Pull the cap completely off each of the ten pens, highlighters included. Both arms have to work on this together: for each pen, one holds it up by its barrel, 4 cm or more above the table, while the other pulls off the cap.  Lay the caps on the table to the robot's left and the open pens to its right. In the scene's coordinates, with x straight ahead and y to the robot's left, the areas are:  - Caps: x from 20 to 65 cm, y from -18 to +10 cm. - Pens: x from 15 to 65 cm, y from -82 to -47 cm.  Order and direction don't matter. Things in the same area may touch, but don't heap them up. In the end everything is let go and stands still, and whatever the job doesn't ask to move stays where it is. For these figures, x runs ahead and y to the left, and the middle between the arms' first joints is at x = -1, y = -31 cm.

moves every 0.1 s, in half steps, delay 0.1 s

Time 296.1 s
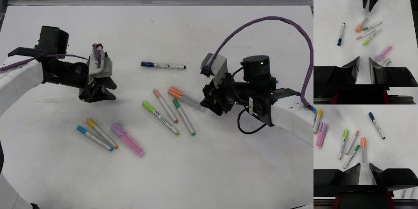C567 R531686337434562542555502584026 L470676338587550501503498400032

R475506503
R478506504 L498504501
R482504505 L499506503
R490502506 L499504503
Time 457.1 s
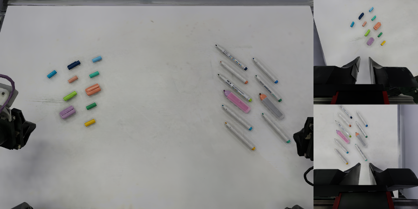C567 R591676306498564577600502501026 L414672315528559576594496468032

R517442532518502495500 L467480498502490506500
R514446531519500495500 L470480499504492505500
R511446530519498495500 L473480502504492505500
R511446530519498493500 L473480502504494505500
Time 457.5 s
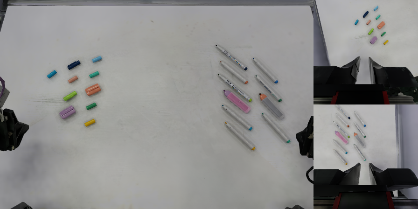C567 R593676306499564577600503499026 L410671314524560576596496473032

R510446531519498495500 L475478503506494504500
R507450529518498495500 L481480505506496504500
R505464524514498497500 L490484506505498502500
R502480516510496498500 L494484507505500502500
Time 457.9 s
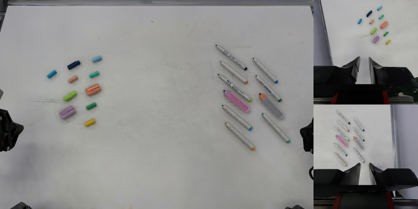C567 R594671308501560580600501498026 L407670313521560577597497476032

R499490509506496498500 L494484507505500502500
R498496505 L492482507506500504500
L495484508505500502500
L496488506
